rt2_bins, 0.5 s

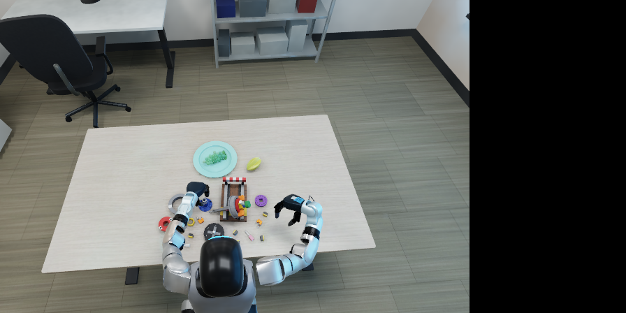R 229 -258 149, -63 52 -57, 64 76 -1, 46, tips -56 55 113, -54 110 120, -62 49 36. L 392 89 60, -10 -15 -98, 87 -49 -1, 39, tips 3 59 124, 4 107 131, 42 42 54. Camera -154 -32 1215, 56 -3 -83, -7 -100 -1

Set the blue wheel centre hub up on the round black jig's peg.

0 128 128 128 128 128 128 144 128 128 128 128 127 128 128 128 128 128 128 126 127 128 129 164 128 128 128 128 128 128 128 128 128
